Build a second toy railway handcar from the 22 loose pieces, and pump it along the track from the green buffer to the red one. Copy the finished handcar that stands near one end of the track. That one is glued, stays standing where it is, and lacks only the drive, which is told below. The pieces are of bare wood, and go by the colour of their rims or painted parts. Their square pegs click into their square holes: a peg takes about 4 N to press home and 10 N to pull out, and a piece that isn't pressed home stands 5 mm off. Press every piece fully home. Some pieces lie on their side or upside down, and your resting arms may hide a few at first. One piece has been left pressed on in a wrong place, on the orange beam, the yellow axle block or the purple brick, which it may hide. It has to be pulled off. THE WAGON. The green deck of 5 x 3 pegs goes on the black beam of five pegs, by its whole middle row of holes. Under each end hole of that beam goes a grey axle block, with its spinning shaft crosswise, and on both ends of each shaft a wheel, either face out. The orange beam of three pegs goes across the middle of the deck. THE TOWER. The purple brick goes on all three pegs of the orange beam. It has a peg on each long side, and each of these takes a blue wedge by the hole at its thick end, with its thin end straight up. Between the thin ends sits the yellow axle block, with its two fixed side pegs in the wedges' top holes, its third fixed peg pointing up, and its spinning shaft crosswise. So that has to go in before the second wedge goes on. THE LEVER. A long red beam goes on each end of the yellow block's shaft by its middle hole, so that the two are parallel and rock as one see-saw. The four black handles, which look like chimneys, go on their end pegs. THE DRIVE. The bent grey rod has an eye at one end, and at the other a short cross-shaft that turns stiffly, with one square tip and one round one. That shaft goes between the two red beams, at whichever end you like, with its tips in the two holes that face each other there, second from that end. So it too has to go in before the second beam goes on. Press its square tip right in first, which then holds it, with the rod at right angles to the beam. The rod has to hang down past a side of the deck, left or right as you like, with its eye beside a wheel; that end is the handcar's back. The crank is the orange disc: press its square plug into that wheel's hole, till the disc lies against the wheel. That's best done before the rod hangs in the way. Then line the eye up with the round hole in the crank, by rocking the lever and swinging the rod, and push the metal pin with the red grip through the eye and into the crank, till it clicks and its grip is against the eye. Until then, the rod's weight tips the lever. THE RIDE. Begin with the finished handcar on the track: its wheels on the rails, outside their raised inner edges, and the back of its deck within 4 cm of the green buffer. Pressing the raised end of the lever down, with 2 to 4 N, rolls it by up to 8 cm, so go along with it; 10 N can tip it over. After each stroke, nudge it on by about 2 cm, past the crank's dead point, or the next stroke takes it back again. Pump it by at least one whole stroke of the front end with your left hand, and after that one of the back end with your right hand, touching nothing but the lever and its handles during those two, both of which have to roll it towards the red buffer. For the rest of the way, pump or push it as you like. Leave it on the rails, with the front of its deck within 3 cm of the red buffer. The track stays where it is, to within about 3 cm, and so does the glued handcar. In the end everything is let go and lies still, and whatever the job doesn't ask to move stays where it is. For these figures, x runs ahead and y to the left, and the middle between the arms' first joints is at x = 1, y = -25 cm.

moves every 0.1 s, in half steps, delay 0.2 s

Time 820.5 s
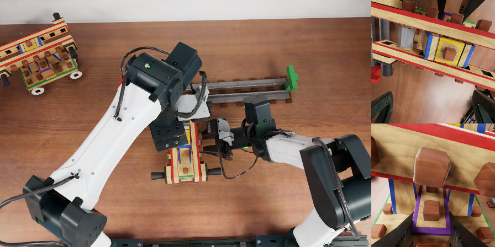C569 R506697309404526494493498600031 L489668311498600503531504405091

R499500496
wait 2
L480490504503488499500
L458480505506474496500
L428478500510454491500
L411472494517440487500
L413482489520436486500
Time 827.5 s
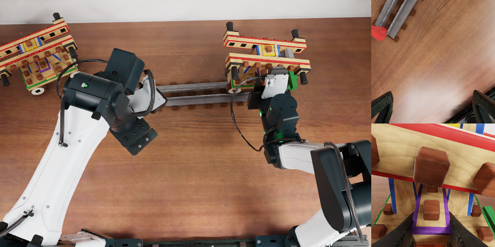C569 R553687358496522597600500504031 L470667310503599514569508428091

R502534488491498497490
R503532486491498497490
R502526488492498497490
R504520489494500498490
R503512492
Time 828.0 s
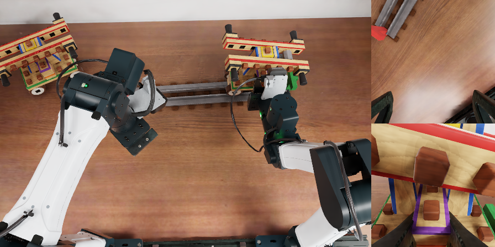C569 R553689357495525597600499505031 L470667310503599514569508428091

R501506496
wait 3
R498506499
R498512499
R498514499
R496514499
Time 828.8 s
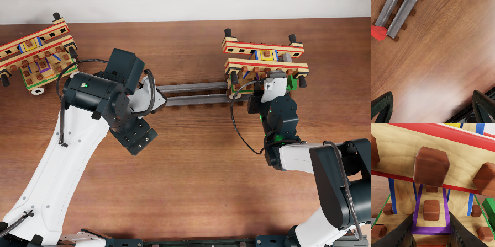C569 R553692357495526596600499506031 L470667310503599514569508428091

R496512499500498500490
R496508499
R496510499
R496508501
R497508501
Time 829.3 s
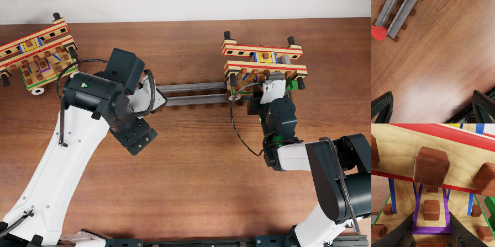C569 R553693356495526596600499506031 L470667310503599514569508428091

R498508499
R498508499
R498508499
R498508499
R498508499
R498508499
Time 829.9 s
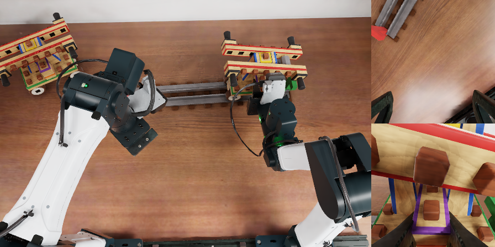C569 R553693357495526597600499506031 L470667310503599514569508428091

R498506499
R498506499
R498506499
R498506499498500499524
R500506500498500499524
R500508500498500499519
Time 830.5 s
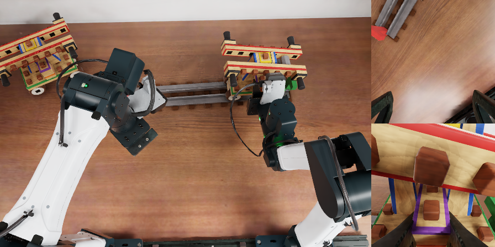C569 R553693357495525597600498506033 L470667310503599514569508428091

R501516498494500500500
R501514498494500500500
R501514498494500500500
R502502477
R503496461
